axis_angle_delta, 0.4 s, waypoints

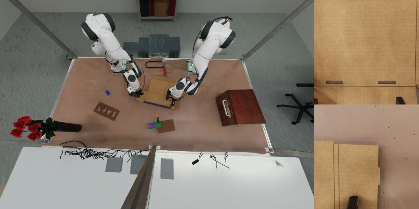R 394 -204 21, 2 -1 -100, -23 -97 0, 0. L 485 196 47, 2 -6 -100, -97 22 -3, 88. Camera 854 35 1063, -31 -2 -95, -2 100 -1

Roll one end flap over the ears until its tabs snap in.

right position: 0.2 -0.2 0.0; rotation: 0.57 0.71 0.42 1.5; gripper: 0.0
left position: -1.7 -0.1 -0.6; rotation: 0.20 0.91 0.37 2.3; gripper: 8.8
